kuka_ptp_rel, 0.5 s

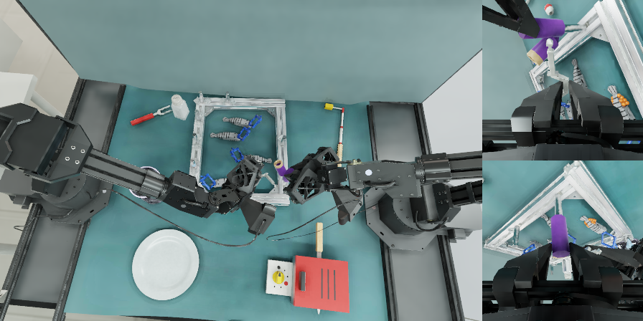R joints 0 -16 44 -26 38 -125, 57 -139 138, 26 40 -88, -78 62 5, 23. L joints -8 21 10 64 46 -16, 53 -50 118, 57 -50 -66, -56 35 -75, 6. Camera -175 -21 802, 36 2 -93, 7 -100 1

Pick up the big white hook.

R: PTP_REL {A1 -0.21, A2 0.85, A3 -0.14, A4 -0.38, A5 -0.42, A6 -0.20}
R: GRIP(8.4)
L: GRIP(0.0)
